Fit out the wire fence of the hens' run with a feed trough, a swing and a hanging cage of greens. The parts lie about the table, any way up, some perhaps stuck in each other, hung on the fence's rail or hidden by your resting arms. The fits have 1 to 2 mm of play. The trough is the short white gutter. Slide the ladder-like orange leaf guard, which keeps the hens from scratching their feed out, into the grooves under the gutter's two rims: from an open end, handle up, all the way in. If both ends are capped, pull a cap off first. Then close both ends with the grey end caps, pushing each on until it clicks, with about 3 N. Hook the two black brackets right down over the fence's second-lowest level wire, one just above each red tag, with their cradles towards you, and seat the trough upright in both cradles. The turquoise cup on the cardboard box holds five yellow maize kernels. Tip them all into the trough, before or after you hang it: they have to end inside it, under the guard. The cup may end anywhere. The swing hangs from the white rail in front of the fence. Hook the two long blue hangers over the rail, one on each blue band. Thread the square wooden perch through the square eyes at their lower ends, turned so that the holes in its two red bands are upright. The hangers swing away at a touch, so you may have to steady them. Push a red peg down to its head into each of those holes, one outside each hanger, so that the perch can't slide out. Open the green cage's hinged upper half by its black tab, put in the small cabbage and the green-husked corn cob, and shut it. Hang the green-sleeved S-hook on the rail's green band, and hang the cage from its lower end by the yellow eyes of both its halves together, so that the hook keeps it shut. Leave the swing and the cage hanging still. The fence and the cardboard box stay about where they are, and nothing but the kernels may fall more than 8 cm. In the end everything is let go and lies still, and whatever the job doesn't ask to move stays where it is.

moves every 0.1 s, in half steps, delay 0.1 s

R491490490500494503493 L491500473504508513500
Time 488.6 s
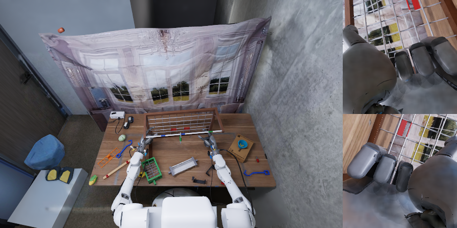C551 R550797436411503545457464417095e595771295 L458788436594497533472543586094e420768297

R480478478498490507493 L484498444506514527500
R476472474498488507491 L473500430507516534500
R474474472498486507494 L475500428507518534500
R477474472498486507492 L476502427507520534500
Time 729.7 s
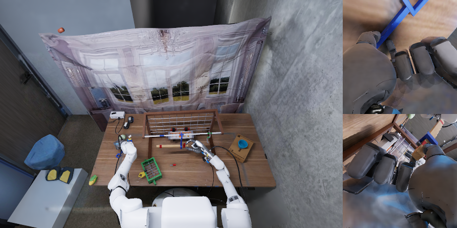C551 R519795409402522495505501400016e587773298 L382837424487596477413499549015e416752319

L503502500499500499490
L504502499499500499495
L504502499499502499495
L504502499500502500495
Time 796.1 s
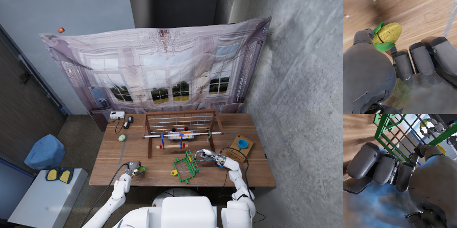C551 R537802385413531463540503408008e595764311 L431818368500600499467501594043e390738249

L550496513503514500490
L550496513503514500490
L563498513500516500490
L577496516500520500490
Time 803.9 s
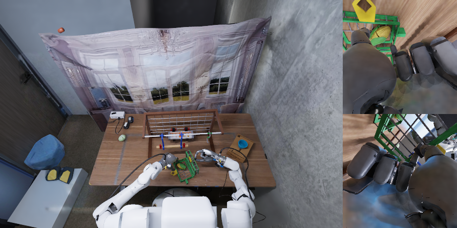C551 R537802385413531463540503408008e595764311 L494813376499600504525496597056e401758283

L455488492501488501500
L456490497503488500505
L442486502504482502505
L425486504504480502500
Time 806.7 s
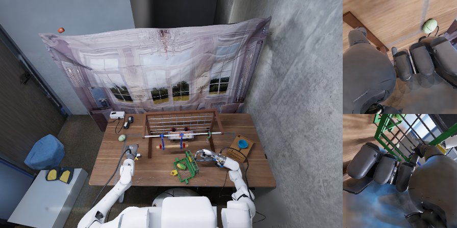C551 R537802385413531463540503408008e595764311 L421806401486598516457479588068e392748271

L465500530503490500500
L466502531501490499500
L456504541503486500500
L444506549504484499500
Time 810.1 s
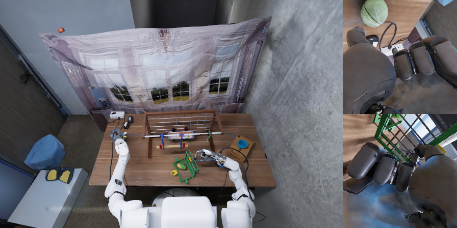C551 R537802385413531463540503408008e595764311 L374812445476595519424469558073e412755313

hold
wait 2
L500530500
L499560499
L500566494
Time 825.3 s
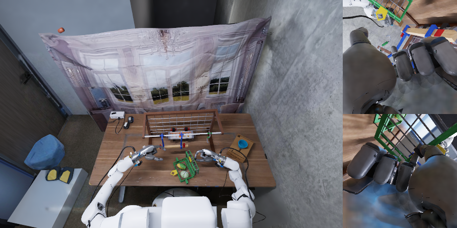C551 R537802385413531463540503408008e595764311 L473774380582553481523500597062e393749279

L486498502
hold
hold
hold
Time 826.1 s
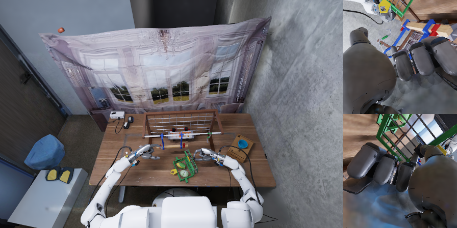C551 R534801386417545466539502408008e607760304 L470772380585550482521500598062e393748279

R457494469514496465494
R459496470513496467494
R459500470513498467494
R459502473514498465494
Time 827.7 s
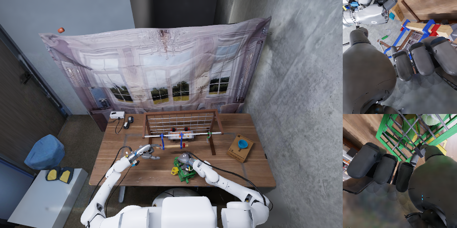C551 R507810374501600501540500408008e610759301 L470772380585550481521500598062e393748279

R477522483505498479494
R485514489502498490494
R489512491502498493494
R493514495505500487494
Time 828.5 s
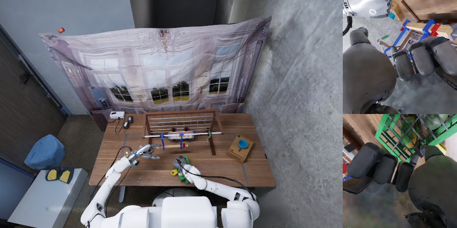C551 R503816371522597509540499408008e599765306 L470772380585550482521500598062e393748279

R494506497
R499504499
R500504497
R500504497
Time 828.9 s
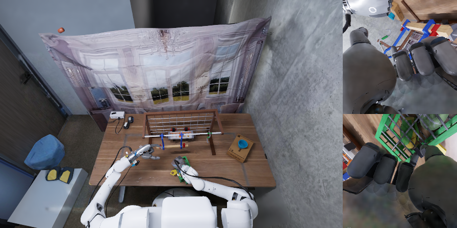C551 R502817371525596509540499408008e597766306 L470772380585550482521500598062e393748279

R500504497
R501504499
R501504499
R500504497
R510482499501502501494
R518460502501506504494
R538448511508514514494
R554450518513520520494
R549470509509518516494
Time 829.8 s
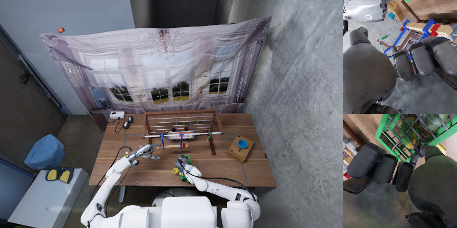C551 R507810372520597511534503406008e602764303 L470772380585550482521500598062e393748279

R548466505509516522494
R558452507511518530494
R569448507511520533494
R562446503511516533494
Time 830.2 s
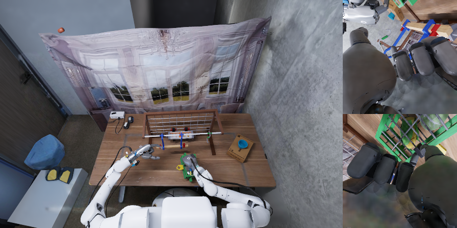C551 R518803374504599515520514403008e614758293 L470772380585550482521500598062e393748279

R562446500510514534494
R562446500508514536494
R565448500507514534494
R562448500506514533494
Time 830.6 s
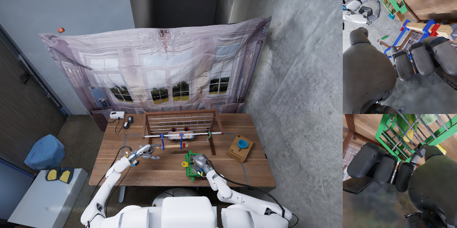C551 R530795373480596520504521402008e628743281 L470772380585550482521500598062e393748279

R562452500504514531494
R562456500503514533494e505472387
R571462500498518537494e486514361
R585472501496524537494
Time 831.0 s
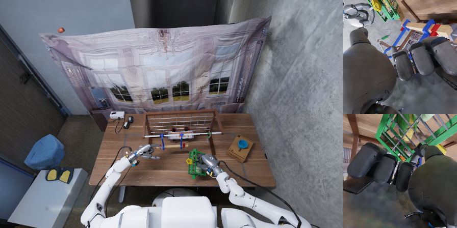C551 R539786373459588523491522403008e633730267 L470772380585550482521500598062e393748279

R580482505496526531494
R568482506496524531494
R560484512497526530494
R561488520497528527494
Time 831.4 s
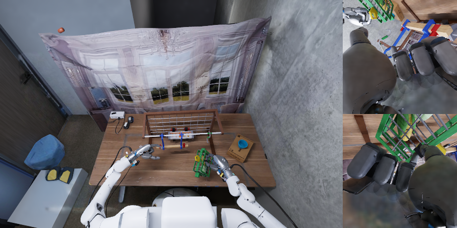C551 R554783373444578528470513405008e628735247 L470772380585550482521500598062e393748279

R554492523499530525494
R551492532502532523494
R537494537505530520494
R527494538508526517494
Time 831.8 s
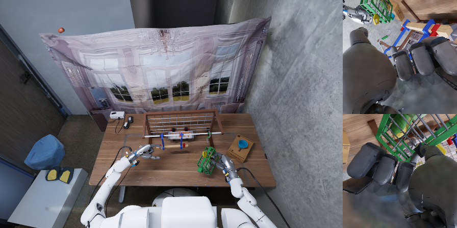C551 R565783378439568540448504414008e622740241 L470772380585550482521500598062e393748279

R517494533506520516494
R512494527505514512494
R506492524507512507494
R505490523508510506494
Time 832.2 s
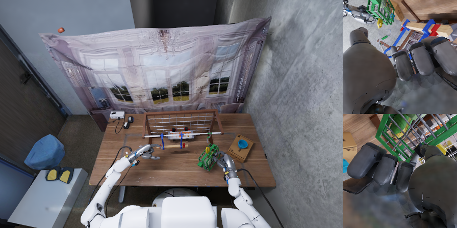C551 R569783384439561551437502422008e618747241 L470772380585550482521500598062e393748279

R502492520505508506494
R503490519505506506494
R503490519507506505494
R505490517507508505494
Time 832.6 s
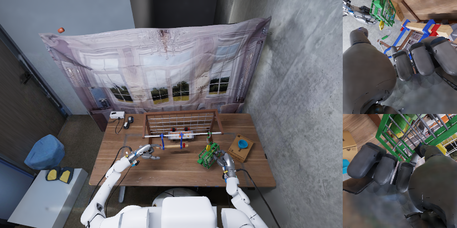C551 R570783387440557556433501426008e615751243 L470772380585550482521500598062e393748279

R502490514504506504494
R500492508
R500492506
R501492504
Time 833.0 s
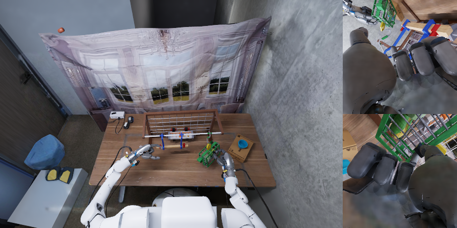C551 R570783388440555558431501428008e614753244 L470772380585550482521500598062e393748279

R501490504
R501490504
R501492501
R501494501
R500496500
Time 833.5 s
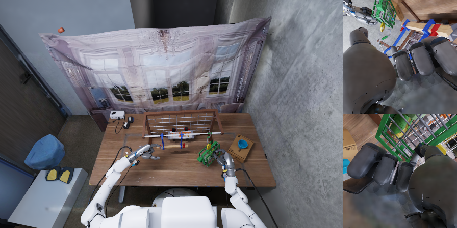C551 R570782389441555559430501428008e614754244 L470772380585550482521500598062e393748279

hold
hold
hold
hold
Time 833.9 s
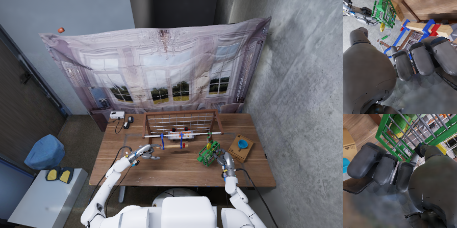C551 R570782389440555559430502428008e614754244 L470772380585550482521500598062e393748279

hold
R501496507496500496494
R501490516491500490494
R499482523489500485494
R498478524491498487494
R496488522496498493494
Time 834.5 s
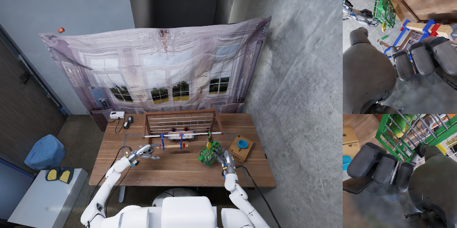C551 R571782391445563555430501428008e616754249 L470772380585550482521500598062e393748279

R499496520
R498510515
R499512514
R499512514
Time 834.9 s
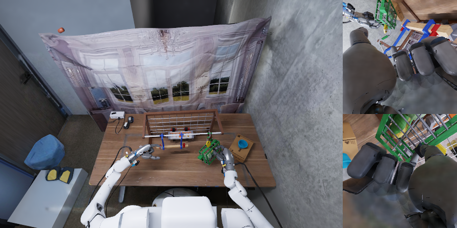C551 R570781394446564554431501428008e617754253 L470772380585550482521500598062e393748279

R501512516
R501514516
R499514517
R498516515506500503494
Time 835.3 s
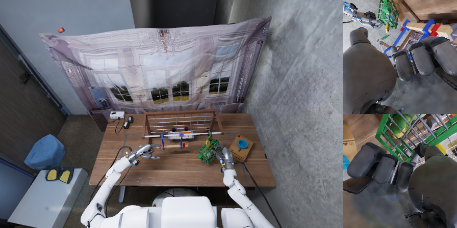C551 R570784397446564554431502428008e617756255 L470772380585550481521500598062e393748279

R499516514510500507494
R498524510512500513494
R498528510516500518494
R498530507518500519494
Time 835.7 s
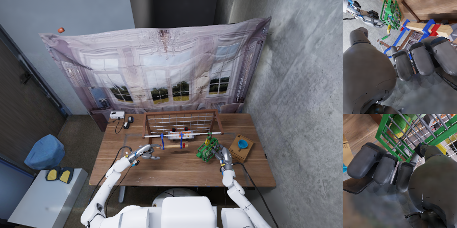C551 R569786400441555559431503428008e614759255 L470772380585550481521500598062e393748279

R498532507516502518494
R500522506509502510494
R497520506508500509494
R495514507512498510494
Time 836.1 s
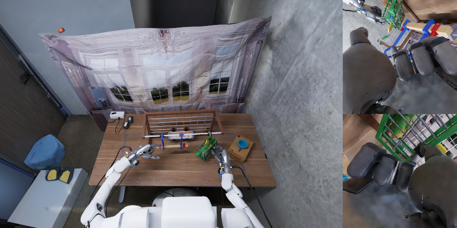C551 R569790401436542564430502429008e609763254 L470772380585550481521500598062e393748279

R496518504511500512494
R497518506511500512494
R495518507512500510494
R495518507512500510494
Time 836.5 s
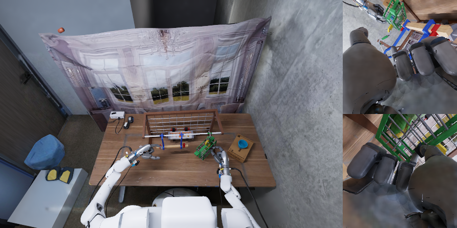C551 R568792401433530567430503429008e605766256 L470772380585550481521500598062e393748279

R496514504505500506494
R497508503
R499506501
R499506501
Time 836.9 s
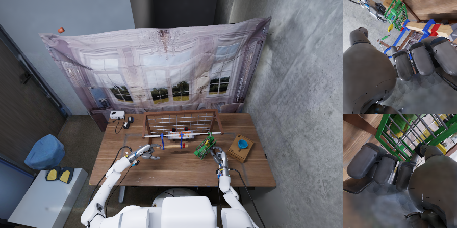C551 R568793402432524569430503429008e602768258 L470772380585550481521500598062e393748279

R499506501
R499506501
R499504501
R499504501
R499504499
R499504499
R499504499
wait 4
R500502500500500500524
R500502500500500500524
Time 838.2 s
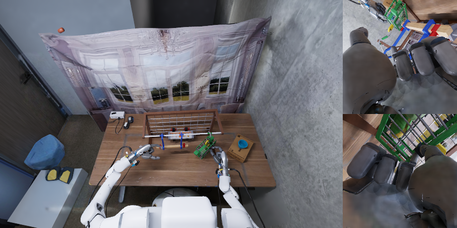C551 R568794402432525569430503429010e602768258 L470772380585550481521500598062e393748279

R500502500500500500516
R501492501
R501492501
R501494501
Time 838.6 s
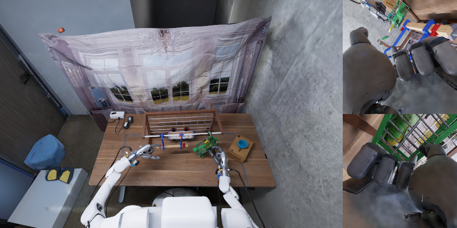C551 R568795402432526568430503429027e602768258 L470772380585550481521500598062e393748279

R501494501
R509494492
R515494484
R518498478
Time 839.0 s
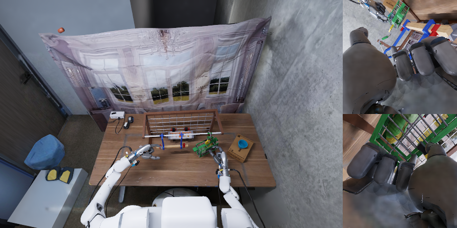C551 R568794401432525569430503429027e603768258 L470772380585550481521500598062e393748279

R518500478
R522498474
R527498467
R531498460
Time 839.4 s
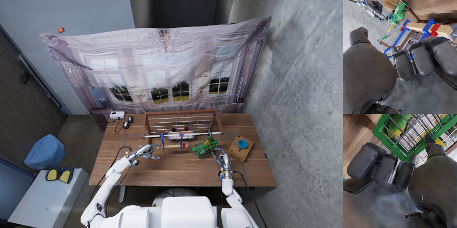C551 R572793397432525569430504429027e605765254 L470772380585550481521500598062e393748279

R531500460
R528502466
R516502479
R512502484
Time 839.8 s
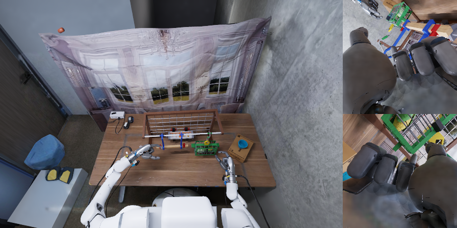C551 R578793390432525569430503429027e608762248 L470772380585550481521500598062e393748279

R512500484
R513500482
R511500485
R509500486
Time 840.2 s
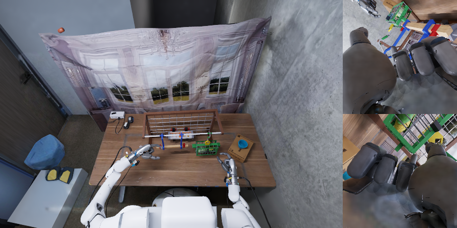C551 R580792387432525569430503429027e608760246 L470772380585550481521500598062e393748279

R509500489
R510500488
R509500489
R505502493
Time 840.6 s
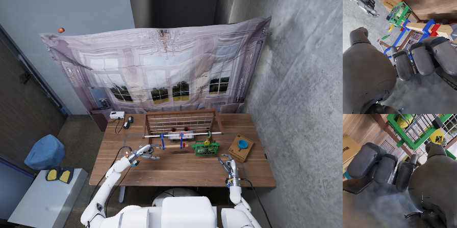C551 R582792385432525569430504429027e609758244 L470772380585550481521500598062e393748279

hold
hold
hold
hold
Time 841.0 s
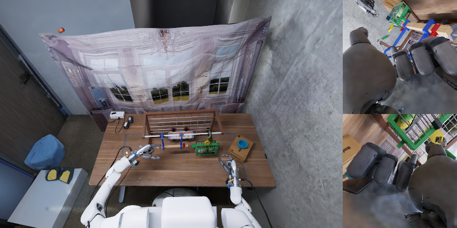C551 R582792384432525569430503429027e609758244 L470772380585550481521500598062e393748279

hold
hold
hold
hold
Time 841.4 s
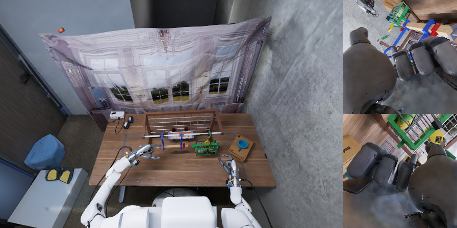C551 R582792384432525569430503429027e609758244 L470772380585550481521500598062e393748279

hold
hold
hold
hold
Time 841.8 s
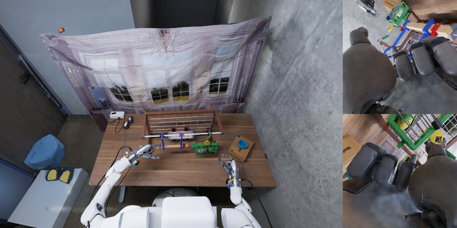C551 R582792384432525569430503429027e609758244 L470772380585550481521500598062e393748279

hold
hold
hold
hold
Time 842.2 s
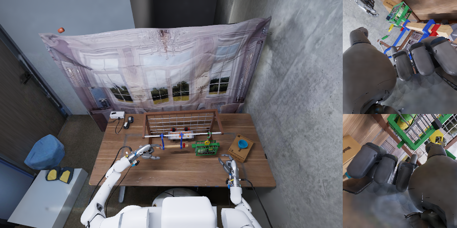C551 R582792384432525569430503429027e609758244 L470772380585550481521500598062e393748279

done
